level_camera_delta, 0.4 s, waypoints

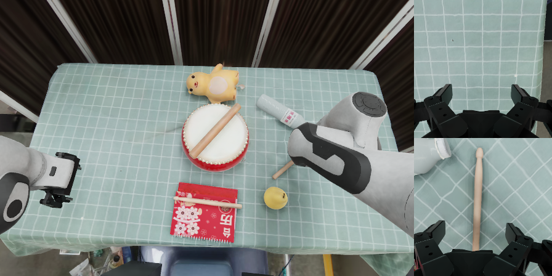R 335 746 233, 0 100 -1, 62 0 -79, 82. L -398 691 118, 0 100 0, -9 0 -100, 84. Camera 844, 0 93 36, 100 0 0

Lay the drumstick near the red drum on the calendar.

R501560502500501499458 L500500500500500500501
